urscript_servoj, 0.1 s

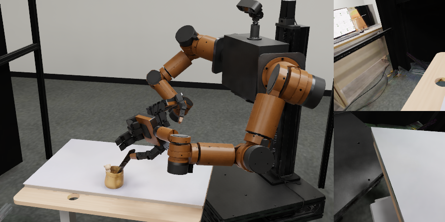R joints 137 -69 -21 92 -64 -89 -22, 318 -57 159, -21 75 -63, -98 -12 19, 66, tips -96 -70 152, -115 -138 154, -91 -158 152, -37 -90 42, -19 -109 35. L joints -111 -72 -101 74 -96 -69 -30, 622 193 171, 82 15 -55, 41 -83 38, 63, tips -97 72 151, -111 136 154, -87 154 152, -37 91 42, -19 109 35. Camera 980 1681 905, -32 -88 -34, -94 34 0
servoj([2.3988, -1.2099, -0.3610, 1.6108, -1.1194, -1.5609, -0.3867]) # right
rq_move(142) # right
set_thumb([-0.096, -0.070, 0.152]) # right
set_index([-0.115, -0.138, 0.154]) # right
set_middle([-0.091, -0.158, 0.152]) # right
set_ring([-0.037, -0.090, 0.042]) # right
set_little([-0.019, -0.109, 0.035]) # right
servoj([-1.9326, -1.2589, -1.7571, 1.2995, -1.6733, -1.2106, -0.5286]) # left
rq_move(149) # left
set_thumb([-0.097, 0.072, 0.151]) # left
set_index([-0.111, 0.136, 0.154]) # left
set_middle([-0.087, 0.154, 0.152]) # left
set_ring([-0.037, 0.091, 0.042]) # left
set_little([-0.019, 0.109, 0.035]) # left

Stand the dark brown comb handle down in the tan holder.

rq_move(144) # right
set_index([-0.115, -0.139, 0.154]) # right
set_middle([-0.091, -0.159, 0.152]) # right
set_ring([-0.037, -0.090, 0.043]) # right
servoj([-1.8992, -1.2495, -1.7637, 1.3746, -1.6694, -1.2048, -0.5765]) # left
rq_move(151) # left
set_middle([-0.088, 0.155, 0.152]) # left
set_little([-0.019, 0.109, 0.034]) # left
